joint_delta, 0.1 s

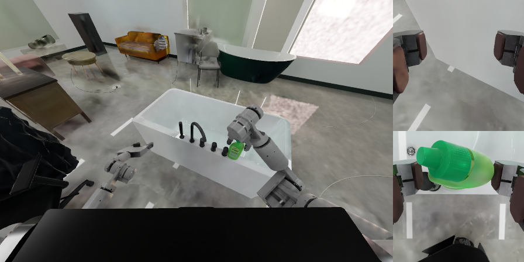R joints 135 -100 48 89 4 -122 -111, 555 -292 484, 31 -16 -94, -49 -87 -1, 101. L joints -80 -89 106 -100 20 44 -26, 680 437 328, 76 2 -65, 1 -100 -1, 102. Torso joints 193. Base. Camera 58 0 1199, 66 0 -75, -1 -100 0

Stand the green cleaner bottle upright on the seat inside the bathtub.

R479508490494498527504500 B500500500
